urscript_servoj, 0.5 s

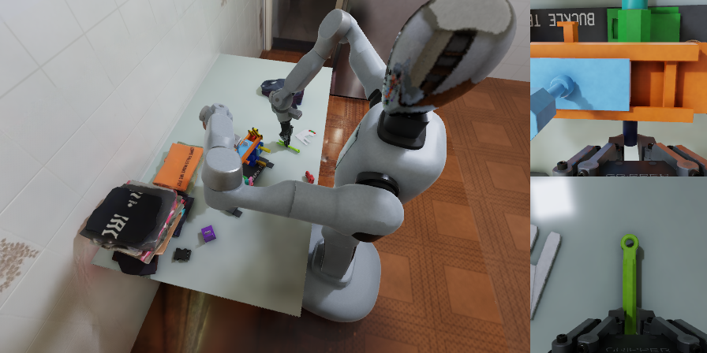R joints 43 47 -130 94 -19 34 -27, 360 -351 22, -18 4 -98, 19 98 1, 12. L joints -30 -75 84 -74 11 -32 57, 573 -23 165, 15 -10 -98, 12 99 -9, 14. Camera 134 540 1041, 21 -53 -82, -93 -38 0
servoj([0.7533, 0.8253, -2.2737, 1.6408, -0.3387, 0.5990, -0.4663]) # right
rq_move(224) # right
servoj([-0.5198, -1.3082, 1.4659, -1.2872, 0.1904, -0.5587, 0.9907]) # left
rq_move(221) # left

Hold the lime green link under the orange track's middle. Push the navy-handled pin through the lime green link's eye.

servoj([0.7989, 0.8372, -2.3027, 1.6621, -0.3216, 0.6042, -0.4633]) # right
rq_move(255) # right
servoj([-0.5136, -1.3246, 1.4649, -1.2389, 0.1932, -0.5865, 0.9808]) # left
rq_move(255) # left
